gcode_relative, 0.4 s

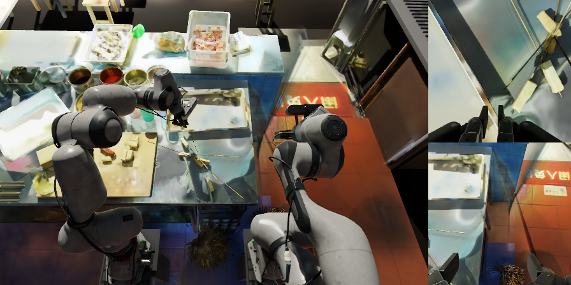R 350 -356 397, 48 0 -88, 4 -100 3, 89. L 593 86 105, -11 -24 -97, -89 46 -1, 17. Camera -184 -33 1255, 50 -2 -86, 0 -100 3

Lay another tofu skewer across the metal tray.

T2 G91 G1 X-23.7 Y-2.7 Z-8.1 A0.0 B0.2 C-12.3 S17.0
